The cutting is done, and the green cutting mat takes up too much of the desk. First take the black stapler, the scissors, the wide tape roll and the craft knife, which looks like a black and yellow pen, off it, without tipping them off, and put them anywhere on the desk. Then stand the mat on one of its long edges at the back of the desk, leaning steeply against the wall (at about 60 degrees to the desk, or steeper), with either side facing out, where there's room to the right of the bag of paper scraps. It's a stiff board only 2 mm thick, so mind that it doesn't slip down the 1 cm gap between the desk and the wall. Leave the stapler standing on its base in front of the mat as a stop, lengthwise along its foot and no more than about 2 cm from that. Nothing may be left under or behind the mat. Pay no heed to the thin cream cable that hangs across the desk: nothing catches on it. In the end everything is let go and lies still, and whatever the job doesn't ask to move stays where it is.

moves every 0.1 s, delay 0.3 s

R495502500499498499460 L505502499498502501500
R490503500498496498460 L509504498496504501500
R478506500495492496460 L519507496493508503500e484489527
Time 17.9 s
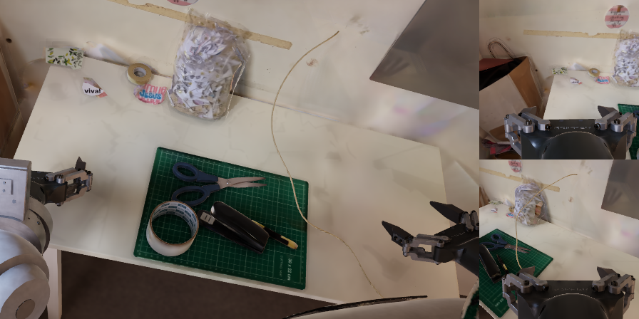C555 R616670353467557575590496543102e636634208 L473670358499556583600499502102e422629222

R469508500493489494471e543490522 L527509494490511505500e482490537
R463508501493487493483e559481532 L530510493489513506500
R461511498492486492492 L532510493489513505500
R474508497495491495500 L519506497494507503500e483480540
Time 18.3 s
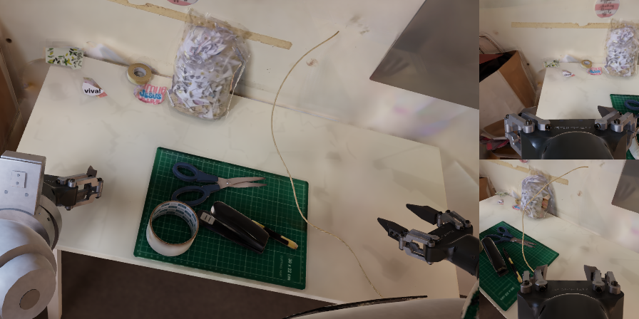C555 R609673353464564568586494551053e645630214 L480674356505565576600502492102e418627230

R475511493494490494500e560449554 L515507498493508505500e484474544
R469512496492489494500e564440581 L526513493489512505500
R476509495494490494500 L515506499494508504500
R477509496494490494500 L515508497493508504500
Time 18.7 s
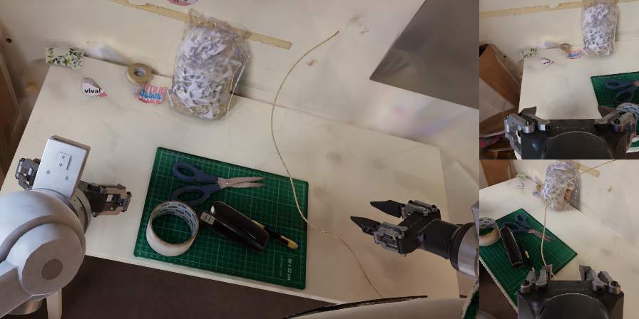C555 R598676353461572558579493561046e669616232 L491678354512575565597504477102e413622247

R470511498492489494500e524456592 L524512493489511505500e499467560
R480507501496491494500 L515506499494507505500
R482508500496491493500 L515507499494507505500
R472511498493489493500 L526512493489511504500e512467557
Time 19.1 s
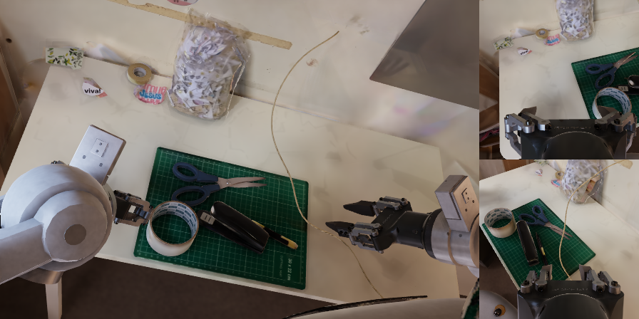C555 R585680351460580544568494573046e682596262 L501681351517584552592505462102e411613266

R487511500495490491500e469416604 L517507499494508504500e509469543
R482512499495490492500e461453579 L512507500494507504500
R477511499494490493500 L520511494491509504500
R478508502496491494500 L519507500494508504500
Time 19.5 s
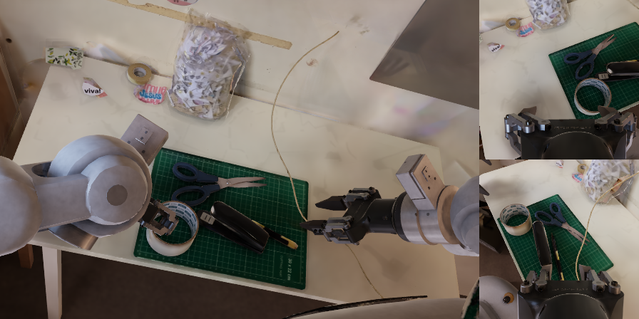C555 R577682351461585534558494581046e679571299 L509684350518589541587505452102e413602287

R482507502496493496500 L513507499494507504500e519471533
R484506501496494497500 L512506498494506503500e519471529
R486504502497495497500e472487527 L510504501496505502500
R489504501498496497500e474486522 L508505500497504502500
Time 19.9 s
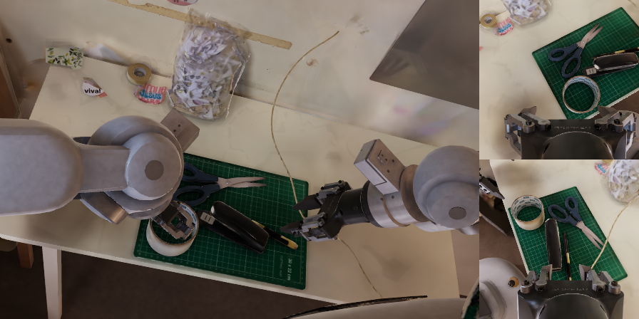C555 R569686350465591523549496587046e664559322 L517688347518594528581502441102e419593300

R492503502498496498500 L506504499497503502500e514482516
R493502502498497499500 L505503499497502501500e513480514
R494502502 L504502501498502501500
R494502500499498499500e483491511 L504503500498502501500
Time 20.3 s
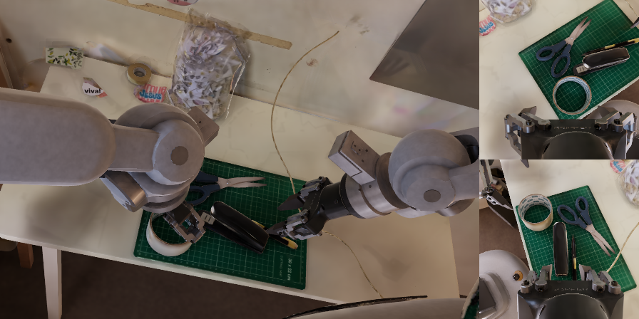C555 R564687350467593517543498590046e655556330 L521689347517596522577501436102e425585309

R494502500499498498500e480489512 L505502499498502501500e514482512
R496502502499498498500 L505502499498502501500e516476513
R497501502 L502501501
R499501502
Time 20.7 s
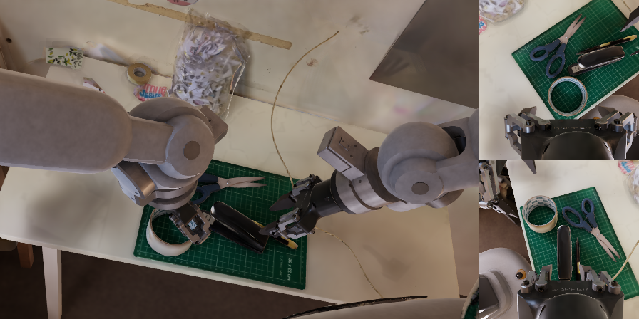C555 R561688349468594515540499591046e651554334 L523690346517597518575499434102e429580313

Re494496503 Le504493503
Re494496503 Le504493503
hold
hold
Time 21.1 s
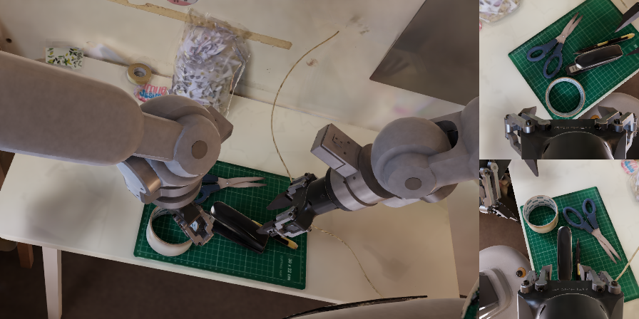C555 R560689350468594514540500592046e648553335 L523691347517597518574499433102e432575316

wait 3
R498508501 L501507502
R496517501 L501513503
R493527502 L502521503e515496511
R490532503500499499500 L503525504e520494515
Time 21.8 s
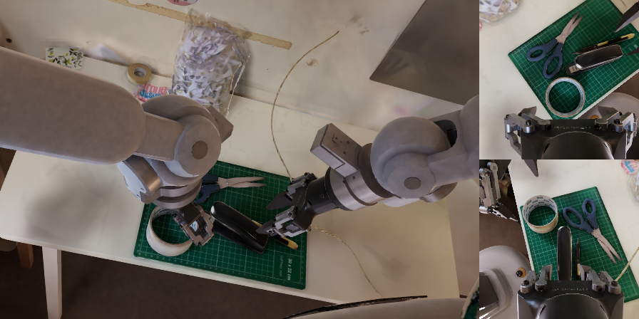C555 R560689350468594514540500592046e645553337 L523691347517597518574499433102e434574317

R490532504 L501525506
R490529503 L501524506
R492522503 L502520503e517499511
R494517502 L502515503e518492511
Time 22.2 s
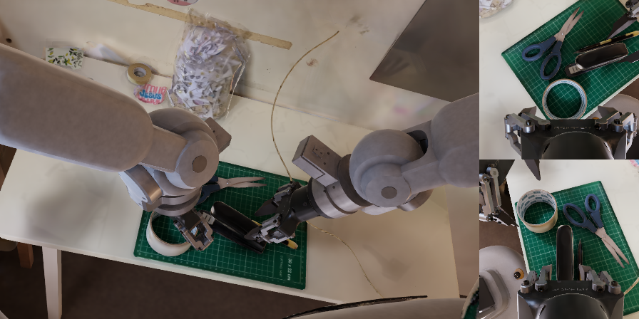C555 R557701351469594514539499592046e640560343 L525700349517597518574499433102e439574321

R496509502500499500460e499511503 L499507503500500501467
R498503501500499500460e503506500 L499502501500500501467
R498500500500500501465 L500500501500500500475
R498500500500500501469 L500500500500500500491
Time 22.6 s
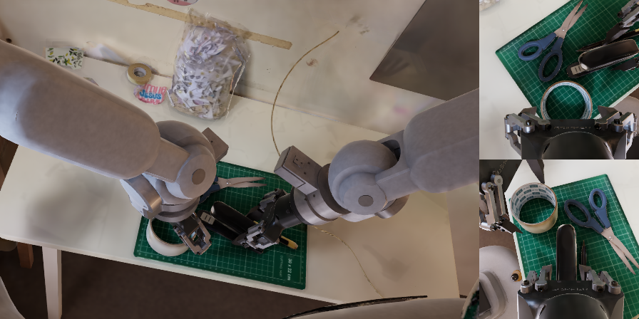C555 R555708352469594514539499592035e636566347 L525706350516597517574499433094e444574324

R499500500500500501469 L499500500500500500491
R499500500500500500469 L499500500500500500491
R499489500 L499489500
R499479500 L499479500
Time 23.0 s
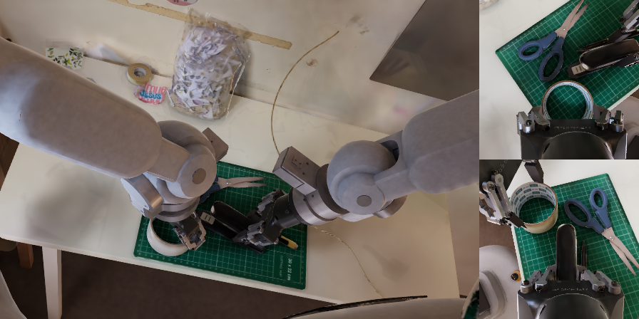C555 R555708352469594513539500592031e637566347 L526706350516597517574499433079e444573324

R498472500 L501473501
R498471499 L502473500e505469496
R498482499 L502483500e507476499
R498492500 L501494500
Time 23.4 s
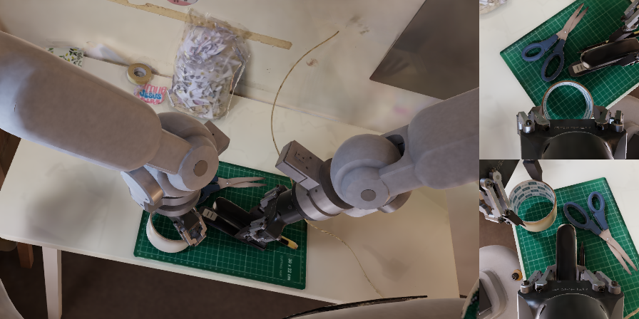C555 R555702352469594513539499592031e638563345 L525700350516597517575499433079e444570323

L499501497
hold
hold
hold
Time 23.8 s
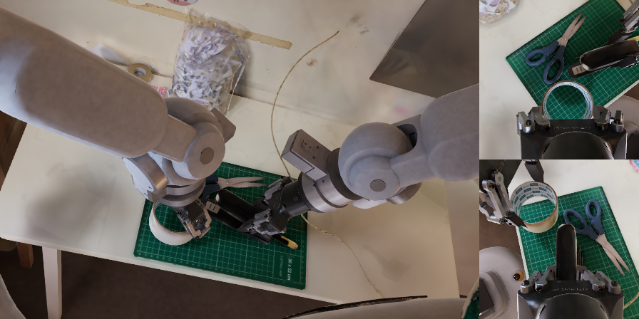C555 R555698353469594514539499592031e640559343 L525696350516597518575500433079e444564323

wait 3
R506501505 L496500501500501500490
R512501510500498500490 L492501502500502500490
R522501521501497500490 L484501504501504500490e499485495
R528501527501497500490 L480501506501505500490e500481494
R530502529501498499490 L478501506501504501490
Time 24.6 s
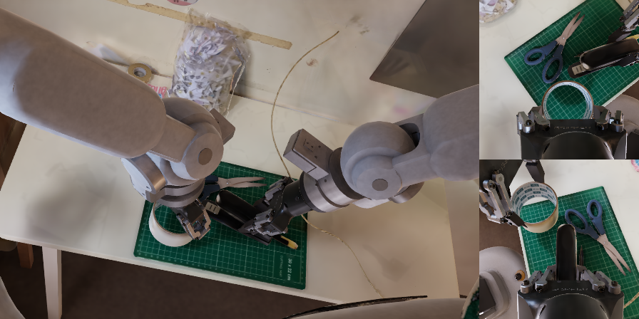C555 R556697353468594512537500593031e641559342 L524696350517597517573499432079e444562322

R530502529501498499490 L479502506500504501490
R530501529501497500490 L478501506500504501490e499486494
R531501530501497500490 L478501508500504500490e502482494
R522501522 L485500506501503501490
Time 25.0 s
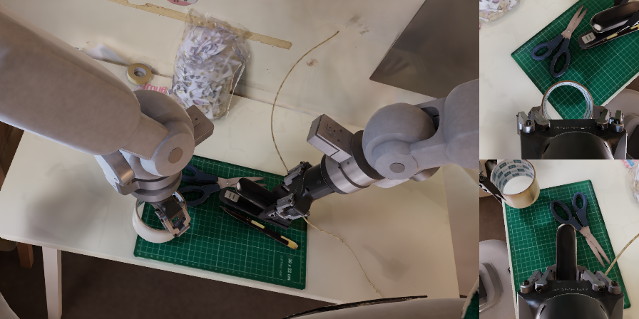C555 R566698362467594510532501595031e645557339 L517696351518597516568499427079e442557319

R522501522501499499490 L484501506501502501490
R525501523501497499490 L483501506500504500490
R532502530502497499490 L478501507500504500490e502487495
R521501521e507505497 L484500507e509484499
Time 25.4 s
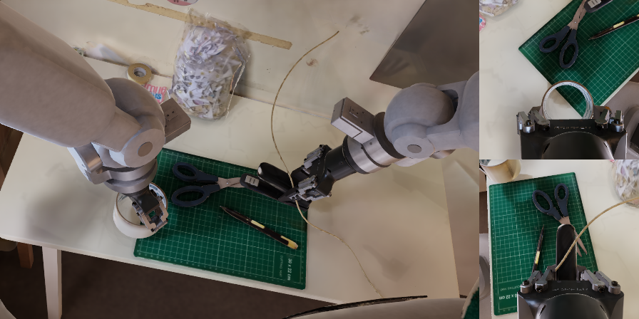C555 R574698370466594509527501596031e648556336 L510697352519597515564500423079e442553317

R522501521501498499490e506506497 L484500506501503501490
R523502522500496500490 L482501505500505501490
R531502530501497500490 L478501508501504500490
R523503520 L485501507
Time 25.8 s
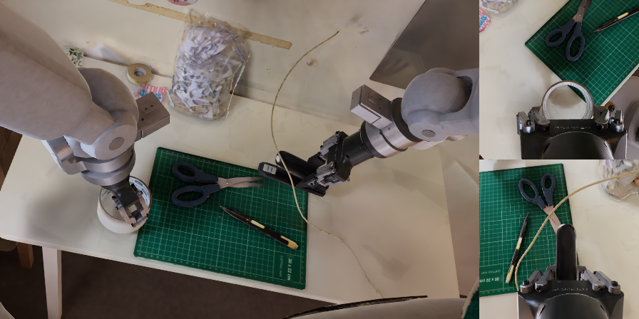C555 R583698378467594508523500597031e649556335 L503697353520597514560499420079e442549315

R523503519500499499490 L487503505500502500490e504495500
R525503521500496499490 L487504504500504500490e506495502
R533503529501496499490 L482505507501503501490
R522502520 L488503505
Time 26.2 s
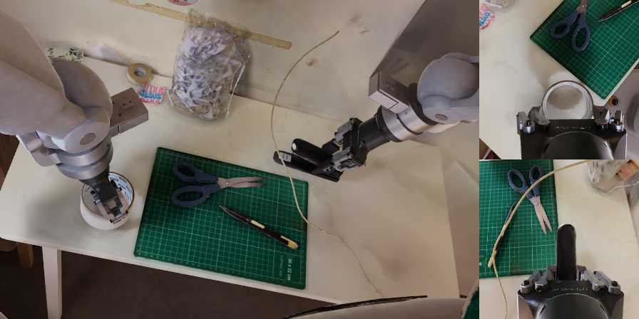C555 R591698386465594506519501598031e650558336 L498698354521597513556498417079e441548314

R521506518501499498490 L494507504500501501490
R519508516500497499490 L497511502
R521508517e500515505 L498512501
R516506515501499499490e501513503 L498509502
